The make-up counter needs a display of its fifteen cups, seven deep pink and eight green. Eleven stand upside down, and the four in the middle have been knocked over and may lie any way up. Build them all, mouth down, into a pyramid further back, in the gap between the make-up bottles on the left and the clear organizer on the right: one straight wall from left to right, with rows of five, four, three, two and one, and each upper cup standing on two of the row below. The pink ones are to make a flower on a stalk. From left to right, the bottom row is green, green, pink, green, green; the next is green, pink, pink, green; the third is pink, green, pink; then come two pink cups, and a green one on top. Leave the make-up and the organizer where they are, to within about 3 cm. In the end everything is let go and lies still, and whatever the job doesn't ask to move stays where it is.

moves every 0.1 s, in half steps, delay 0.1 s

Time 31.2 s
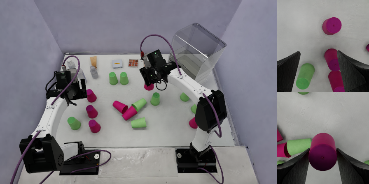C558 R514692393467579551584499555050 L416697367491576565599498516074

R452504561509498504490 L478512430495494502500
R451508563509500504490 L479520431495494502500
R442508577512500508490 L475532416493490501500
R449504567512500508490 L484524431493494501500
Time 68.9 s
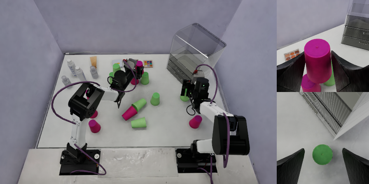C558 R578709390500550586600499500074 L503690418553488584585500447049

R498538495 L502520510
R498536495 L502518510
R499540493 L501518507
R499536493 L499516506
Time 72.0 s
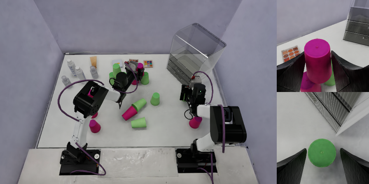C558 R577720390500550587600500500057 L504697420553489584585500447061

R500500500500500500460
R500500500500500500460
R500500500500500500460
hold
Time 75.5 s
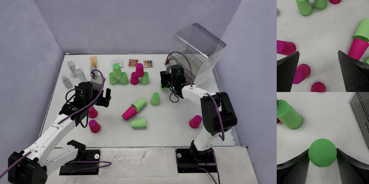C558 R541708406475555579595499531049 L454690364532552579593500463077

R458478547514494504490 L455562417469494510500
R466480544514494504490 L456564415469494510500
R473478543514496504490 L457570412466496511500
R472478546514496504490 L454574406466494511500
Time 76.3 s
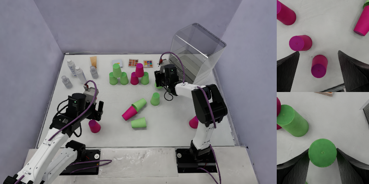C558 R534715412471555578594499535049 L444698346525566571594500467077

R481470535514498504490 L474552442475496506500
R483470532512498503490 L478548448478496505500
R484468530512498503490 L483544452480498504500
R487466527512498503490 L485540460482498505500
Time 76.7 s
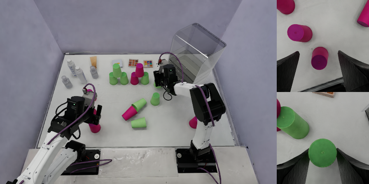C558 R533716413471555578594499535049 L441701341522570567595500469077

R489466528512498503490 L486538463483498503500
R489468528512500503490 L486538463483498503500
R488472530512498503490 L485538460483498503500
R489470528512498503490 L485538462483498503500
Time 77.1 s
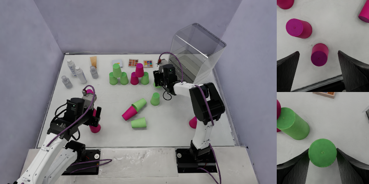C558 R532716414471555578594499535049 L440702339521572566595500469077

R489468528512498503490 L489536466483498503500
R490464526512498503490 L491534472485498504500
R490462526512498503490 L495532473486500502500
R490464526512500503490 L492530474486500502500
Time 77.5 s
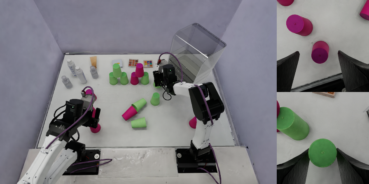C558 R532717414471555578594499535049 L440703338521572566595500470077

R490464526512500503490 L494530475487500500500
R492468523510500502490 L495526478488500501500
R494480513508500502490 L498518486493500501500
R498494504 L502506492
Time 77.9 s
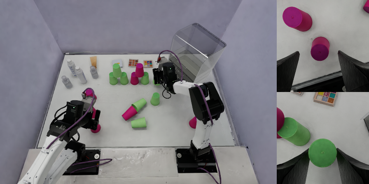C558 R531713417470551581594499535049 L439706335519576562596500470077

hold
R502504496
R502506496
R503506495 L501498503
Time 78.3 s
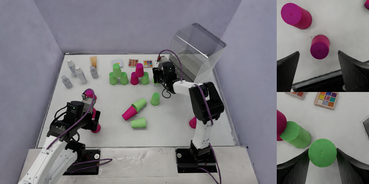C558 R531712418469549582593499536049 L438707334519577561596500470077

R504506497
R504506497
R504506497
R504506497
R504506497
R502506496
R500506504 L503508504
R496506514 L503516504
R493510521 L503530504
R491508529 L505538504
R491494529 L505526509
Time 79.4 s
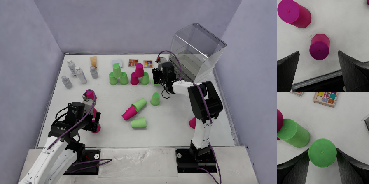C558 R531715418470551580594499535049 L438710334519578560596500470077

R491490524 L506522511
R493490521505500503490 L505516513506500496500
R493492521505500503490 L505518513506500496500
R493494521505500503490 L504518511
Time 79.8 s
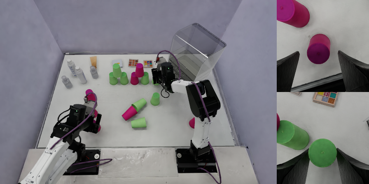C558 R530717419470552580594499535049 L438715334519578560595500470077

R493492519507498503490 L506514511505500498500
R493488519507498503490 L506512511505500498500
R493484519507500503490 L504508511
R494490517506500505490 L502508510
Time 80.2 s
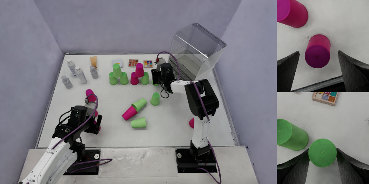C558 R530719420470552580593499536049 L438718334519578560595499470077

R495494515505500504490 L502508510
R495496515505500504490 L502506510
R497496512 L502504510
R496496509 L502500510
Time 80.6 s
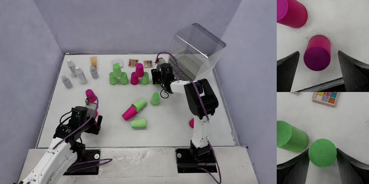C558 R530720421470551581593499536049 L438720334519578560595499470077

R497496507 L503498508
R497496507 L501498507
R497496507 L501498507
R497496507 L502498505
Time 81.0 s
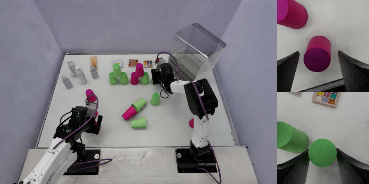C558 R530720421470550581593499536049 L439720334520577561595499470077

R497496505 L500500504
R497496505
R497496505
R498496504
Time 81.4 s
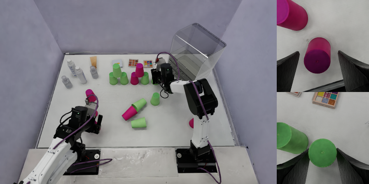C558 R529720422470550581593499536049 L439720335520576562595499470077

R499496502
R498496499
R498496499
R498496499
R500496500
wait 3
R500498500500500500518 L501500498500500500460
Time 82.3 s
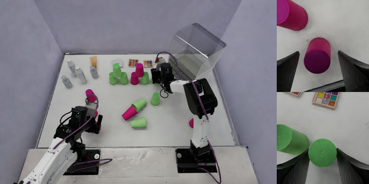C558 R529719422470549581594499535049 L439720335520576562595499470077

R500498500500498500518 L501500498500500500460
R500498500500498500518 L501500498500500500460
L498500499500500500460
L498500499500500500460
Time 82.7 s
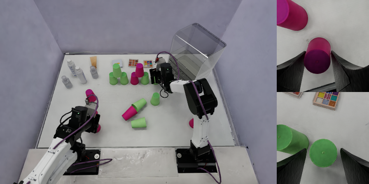C558 R529719422469549581593499536066 L439720335520576562595499470049

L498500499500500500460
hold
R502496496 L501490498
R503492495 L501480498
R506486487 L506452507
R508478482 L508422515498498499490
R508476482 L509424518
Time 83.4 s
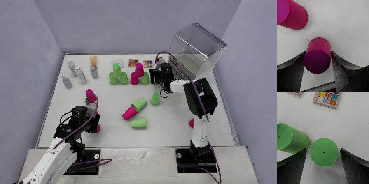C558 R529720422469550581593500536066 L439718335520577561595499470049

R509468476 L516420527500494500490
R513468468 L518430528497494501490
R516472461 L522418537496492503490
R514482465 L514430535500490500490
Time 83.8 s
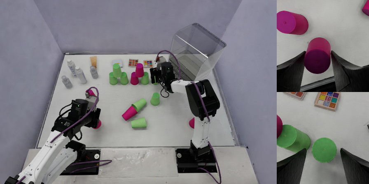C558 R529716420469549581593500536066 L442708339520577560595498470049

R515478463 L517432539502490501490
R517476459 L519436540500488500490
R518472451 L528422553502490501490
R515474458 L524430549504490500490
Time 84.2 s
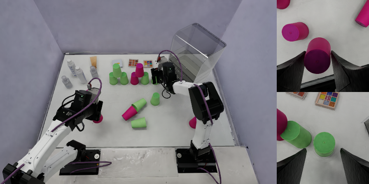C558 R531712417469549581593500536066 L445699345518578559596498473049

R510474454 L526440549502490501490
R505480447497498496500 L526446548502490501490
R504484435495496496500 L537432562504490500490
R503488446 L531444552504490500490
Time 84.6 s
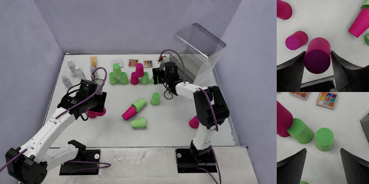C558 R532706412468548582593500536066 L450693352516579559597498475049

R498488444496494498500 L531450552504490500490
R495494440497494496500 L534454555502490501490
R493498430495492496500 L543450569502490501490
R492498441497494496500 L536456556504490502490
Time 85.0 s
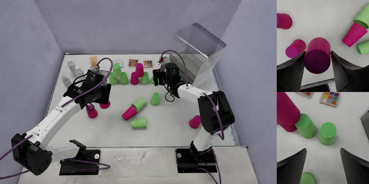C558 R531703406467548581592500538066 L456687361515579559597498478049

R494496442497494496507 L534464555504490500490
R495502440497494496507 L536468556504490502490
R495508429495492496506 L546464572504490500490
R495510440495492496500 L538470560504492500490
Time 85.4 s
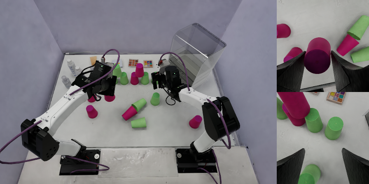C558 R529700399463548580591500542072 L463684370514579560598498480049

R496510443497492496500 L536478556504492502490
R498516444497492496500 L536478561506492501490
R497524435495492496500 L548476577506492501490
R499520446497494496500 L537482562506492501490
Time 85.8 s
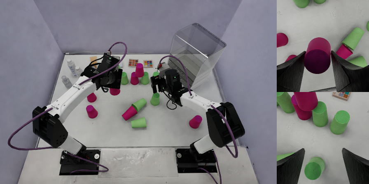C558 R528699392460549578589500545073 L469683379512579560598498482049

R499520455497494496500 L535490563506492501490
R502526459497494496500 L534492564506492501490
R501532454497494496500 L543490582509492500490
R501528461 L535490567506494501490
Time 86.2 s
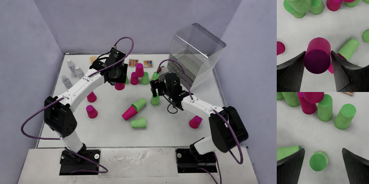C558 R527701387459550576588500548073 L475684389511579561599498484049

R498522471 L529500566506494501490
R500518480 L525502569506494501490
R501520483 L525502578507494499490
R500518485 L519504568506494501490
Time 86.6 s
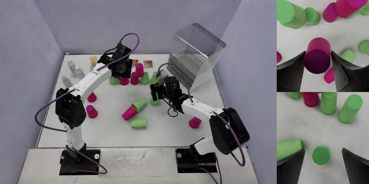C558 R527704383458552574587500550073 L481687399511579561599498485049

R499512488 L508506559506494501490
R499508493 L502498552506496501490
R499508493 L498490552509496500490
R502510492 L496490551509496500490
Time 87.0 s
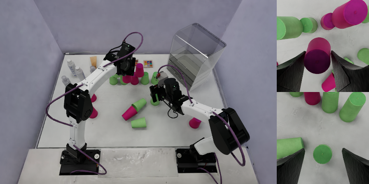C558 R526705382457551574586500550073 L484691405510579560599499486049

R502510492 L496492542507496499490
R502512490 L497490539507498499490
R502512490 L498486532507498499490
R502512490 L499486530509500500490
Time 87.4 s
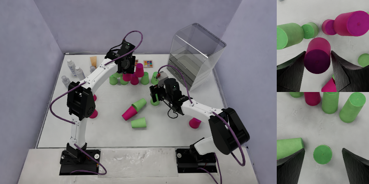C558 R526706382457551574586500550073 L484693409509579561599498488049

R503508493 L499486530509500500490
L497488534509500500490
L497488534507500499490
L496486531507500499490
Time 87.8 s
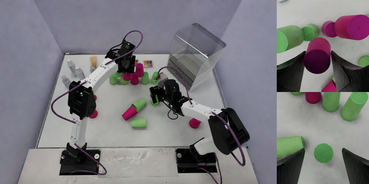C558 R526707382456551574586500551073 L484694411509579561599498488049

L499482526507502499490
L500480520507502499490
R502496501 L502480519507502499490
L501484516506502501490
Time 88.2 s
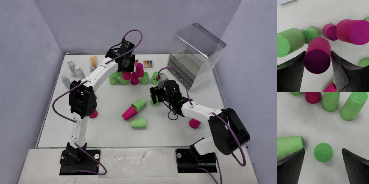C558 R526707381457550575586499550073 L483694413508578562599498488049

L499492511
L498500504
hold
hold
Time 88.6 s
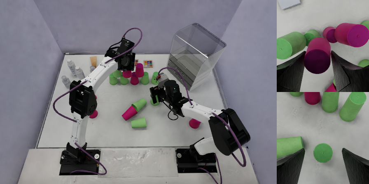C558 R527706381457550575587499550073 L484692415509577563599499487049

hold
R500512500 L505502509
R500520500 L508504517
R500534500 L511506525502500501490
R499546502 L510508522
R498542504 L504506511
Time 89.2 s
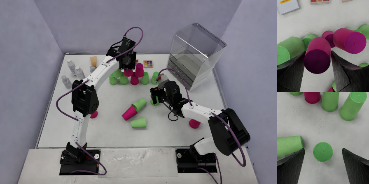C558 R527708381457549576587499550073 L485693418510576564599498487049

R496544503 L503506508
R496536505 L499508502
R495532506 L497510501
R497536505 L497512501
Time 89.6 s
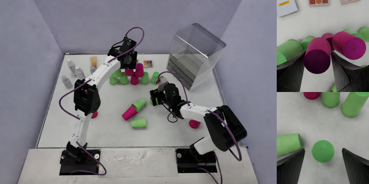C558 R527713381457550575586499550073 L486694420510576565599498487049

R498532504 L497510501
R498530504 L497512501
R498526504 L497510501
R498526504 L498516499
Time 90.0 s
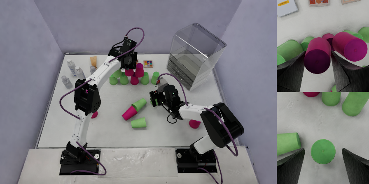C558 R527716381457549575586499550073 L486695420510576565599499487049

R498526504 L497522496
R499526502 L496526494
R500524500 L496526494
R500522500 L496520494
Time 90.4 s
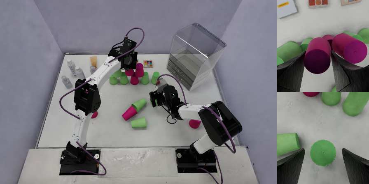C558 R527717381457549576586499550073 L487696421510575565599498487049

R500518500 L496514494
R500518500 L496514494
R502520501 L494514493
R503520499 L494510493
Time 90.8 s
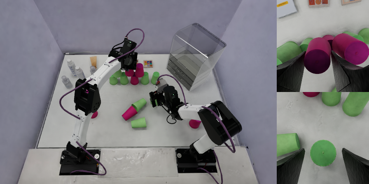C558 R526717381456548576586499550073 L487697421510576565599498487049

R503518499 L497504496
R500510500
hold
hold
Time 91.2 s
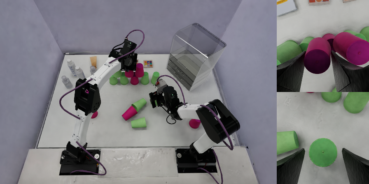C558 R527720381457550575586499550073 L486698420509576564599499487049

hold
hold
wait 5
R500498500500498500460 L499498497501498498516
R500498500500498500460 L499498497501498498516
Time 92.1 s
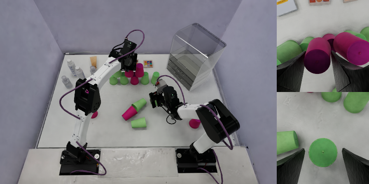C558 R527720381457550575586499550069 L486698420509576564599499487049

R500498500500498500460 L499498497501500498516
R500498500500498500460 L502490501
R499498502500498500460 L503484504
R500498500500498500460 L503484504
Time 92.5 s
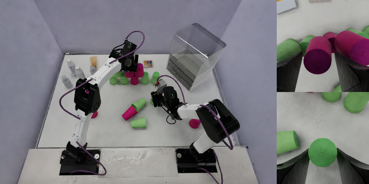C558 R527720381457550575586499550050 L486700420508577563599500487064

L502486501
R498494499 L500476496
R498490499 L499468488
R497480501 L494442475
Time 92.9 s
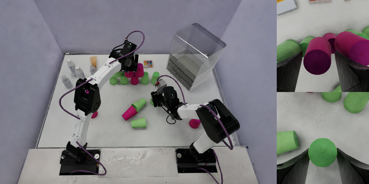C558 R527720381457550575586499550050 L486700420509577564599500487064

R499470502 L488424459
R499466502 L487430457
R496456509 L487432443
R493446519 L487440434496504503500
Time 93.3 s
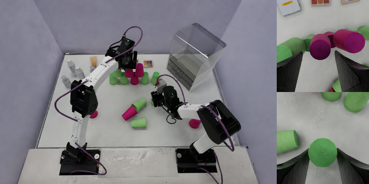C558 R527719381457552574586499550050 L484689417510574567599498487064

R493442525504500502490 L485444424495506502500
R495450520 L491462434494506504500
R497440530502504501490 L491456414497512501500
R498428543 L490454394499518502500
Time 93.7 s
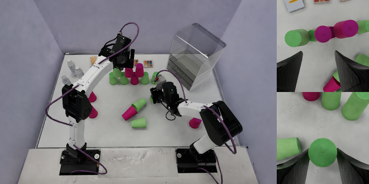C558 R525714384457551575586499550050 L482678410512572568599497486064

R496418556502506501490 L485466381499522502500
R497418558502506501490 L490454389505524498500
R500438547498506499490 L495458403508524497500
R506472525493504497490 L505482438505520498500
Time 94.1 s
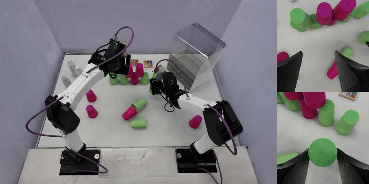C558 R523701393458547578588499548050 L477671393515571569598498481064

R507480528491504496490 L506500441503520499500
R507482532491504496490 L504510435503522499500
R505468546493506497490 L496514419502524501500
R503470537495504497490 L503500437503522499500
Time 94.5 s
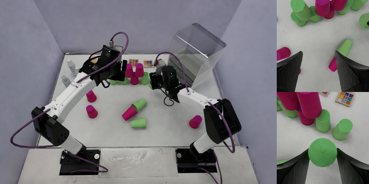C558 R523696398460548578589499546050 L473670382520569569597498475064

R504472535495504497490 L504494440509522495500
R504480535493504497490 L502506439508522497500
R503480546493504497490 L495530420504524500500
R505486536495504497490 L503520442503522499500
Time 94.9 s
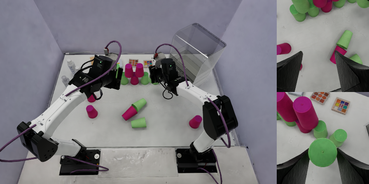C558 R523690405462548579590499544050 L470669371525566571595498469064

R504494533 L503518446506522496500
R504502530495502497490 L502528448506522496500
R500502538 L498546437504524500500
R501500531498502499490 L503534446504522502500
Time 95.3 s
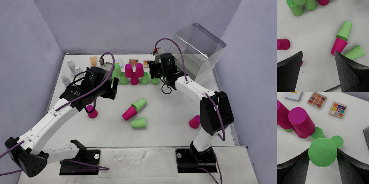C558 R523689410463549579590499543050 L466672361531562572593497463064

R501502522 L510524460504522500500
R500504515 L514524471504520500500
R498504519 L511536472500518500500
R500502520 L512532475499516502500
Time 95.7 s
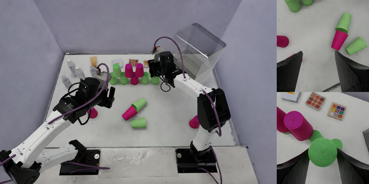C558 R522691413464550578591499542050 L464675353535559572590498457064

R500496520 L514524480500516500500
R500492520 L517520483500516500500
R499488517 L517518488499514502500
R497488516 L516518490497514501500
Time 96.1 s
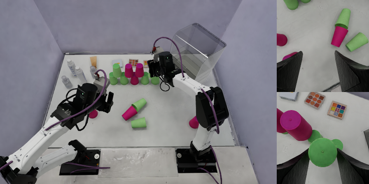C558 R522692414464552578591499542050 L462678350538558572589498455064

R500490515 L518518491497512501500
R497492516 L515524487497512501500
R497492516 L514524489497512501500
R499488517 L515518492496512503500
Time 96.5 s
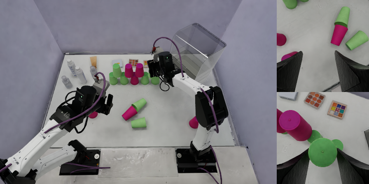C558 R522693414465552578591499542050 L462679348539557572589498454064

R499486517 L519512498496512503500
R497482516505502503490 L520510500496510503500
R499482517505502503490 L520510500496510503500
R498482514505502503490 L520510500496510503500
